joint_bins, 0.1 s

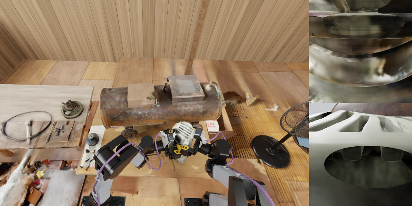R joints -7 76 15 62 -69 3, 276 -129 186, 47 88 1, 88 -47 -3, 88. L joints -42 115 38 82 36 -4, 271 -122 144, 21 -98 7, -98 -21 1, 93. Camera -60 21 862, 63 -1 -77, 2 -100 2

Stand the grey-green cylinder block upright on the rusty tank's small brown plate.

128 128 128 128 128 128 130 128 128 128 128 129 128 145
